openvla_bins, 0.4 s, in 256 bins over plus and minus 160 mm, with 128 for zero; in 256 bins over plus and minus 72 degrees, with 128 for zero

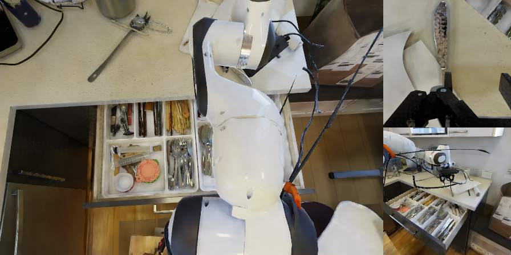R 137 -213 844, 1 20 98, -77 63 -13, 56. Camera 858, 0 -28 -96

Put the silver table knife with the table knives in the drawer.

134 118 132 127 128 128 162
